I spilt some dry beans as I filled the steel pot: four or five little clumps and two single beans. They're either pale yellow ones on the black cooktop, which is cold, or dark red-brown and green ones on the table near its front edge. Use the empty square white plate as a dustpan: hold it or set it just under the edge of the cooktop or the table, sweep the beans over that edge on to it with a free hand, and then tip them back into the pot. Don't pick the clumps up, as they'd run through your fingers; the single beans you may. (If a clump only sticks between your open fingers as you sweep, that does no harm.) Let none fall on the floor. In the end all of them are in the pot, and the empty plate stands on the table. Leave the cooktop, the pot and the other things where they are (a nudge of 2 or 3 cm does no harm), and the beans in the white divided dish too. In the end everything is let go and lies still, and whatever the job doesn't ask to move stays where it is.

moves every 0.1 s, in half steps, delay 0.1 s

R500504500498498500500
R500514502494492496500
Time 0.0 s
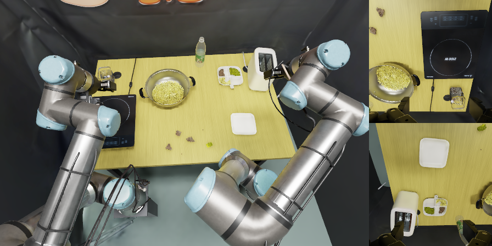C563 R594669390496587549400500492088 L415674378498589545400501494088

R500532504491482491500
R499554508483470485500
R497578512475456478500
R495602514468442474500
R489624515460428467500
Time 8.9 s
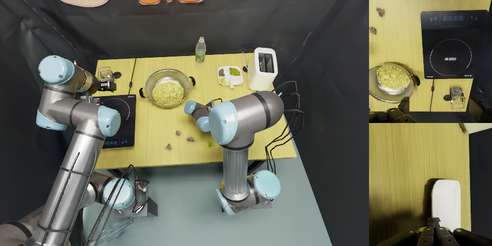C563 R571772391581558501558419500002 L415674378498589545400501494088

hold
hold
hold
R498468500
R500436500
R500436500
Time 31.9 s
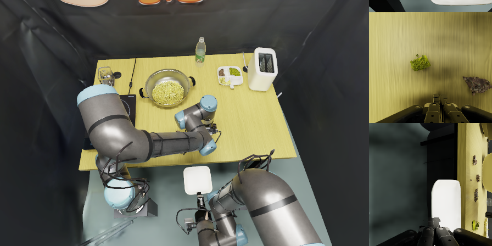C563 R518778292492557582494418557003 L526766370500600500400500493004

L495502460
L495502456
L495502454
L495502452
L495502452
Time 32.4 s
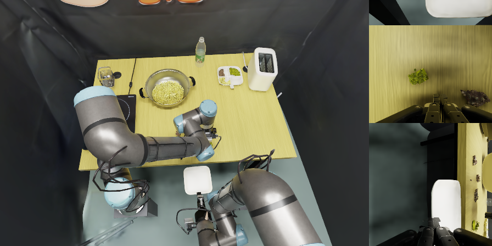C563 R518778292492557582494418557003 L526766364500600500400500493004

L495502450
L495502460
L495502460
L495502460
L495502456
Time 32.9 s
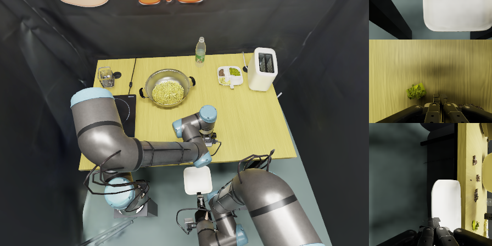C563 R518778292492557582494418557003 L525766357500600500400500493004

L495502454
L495502452
L495504452
L495504450
L495504460
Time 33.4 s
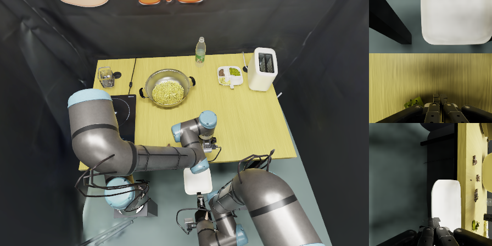C563 R518778292492557582494418556003 L524766350500600500400500493004

L495502460
L495502460
L495502458
L495502454
L495502452
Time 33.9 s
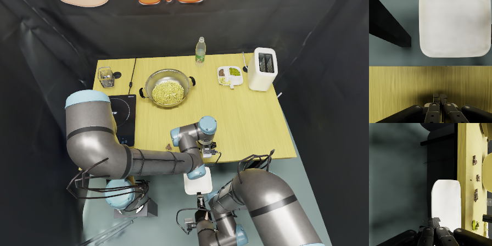C563 R518778292492557582494418556003 L524766344500600500400500493004

L495502452
L493502449
L495502460
L495502460
L495502460
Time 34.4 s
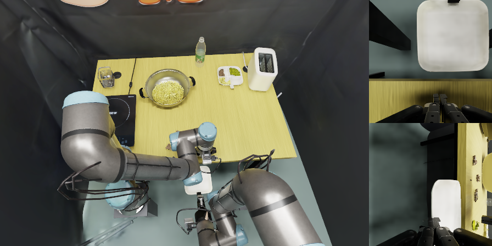C563 R518778292492557582494418556003 L523766337500600500400500493004

L495502458
L495502454
L495502452
L493502451
L493502451
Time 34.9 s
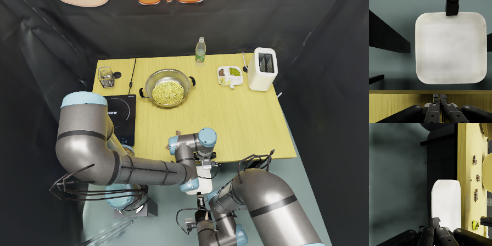C563 R518778292492557582494418556003 L523766331500600500400500493004

L495504462
L495506464
L496508464
L496516466
L496524470
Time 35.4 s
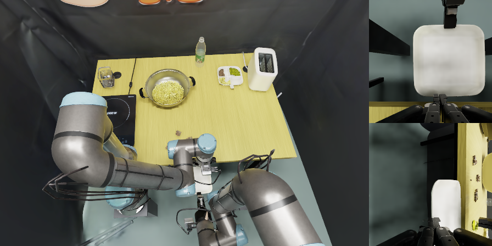C563 R518778292492557582494418556003 L522766324500600500400500493004

L496534474
L495542480
L495548482
L497550484
L497550486
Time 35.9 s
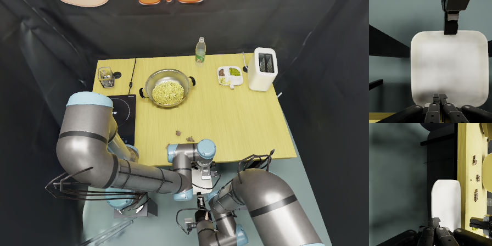C563 R518778292492557582494418556003 L522770321501600500400501493004

L497540488
L497530492500500502518
L496518496500500502518
L496512498500500502518
L496508498500500502518
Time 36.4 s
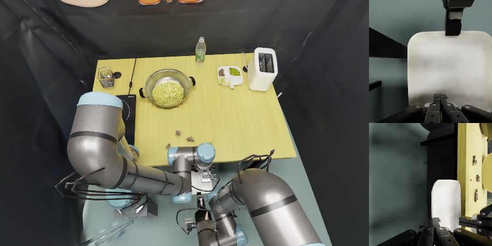C563 R518778292492557582494418556003 L522775319500600500400500493008

L498506500500500500511
L498504500
hold
hold
hold
